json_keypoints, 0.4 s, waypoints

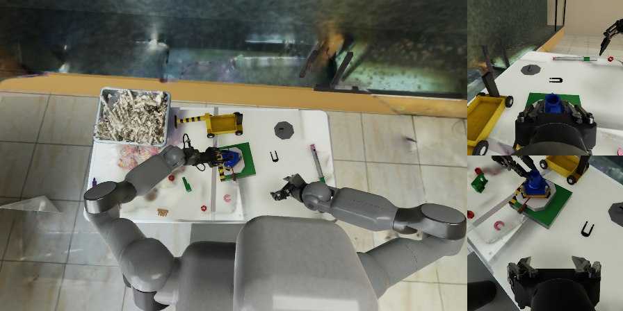R 355 -153 130, 28 31 -91, 75 -66 0, 88. L 489 68 113, 26 -82 -51, -95 -31 1, 33. Camera 70 47 1388, 32 0 -95, 5 -100 1
{"right": {"points": [321.4, -190.3, 238.6, 314.9, -116.7, 129.6, 395.8, -188.5, 130.0]}, "left": {"points": [457.3, 166.7, 173.4, 463.7, 60.0, 112.9, 514.0, 76.4, 112.5]}}

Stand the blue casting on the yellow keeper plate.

{"right": {"points": [325.4, -206.2, 233.1, 317.5, -144.4, 117.2, 407.9, -201.9, 130.7]}, "left": {"points": [456.0, 169.1, 173.2, 456.3, 60.3, 112.8, 518.8, 80.7, 112.2]}}
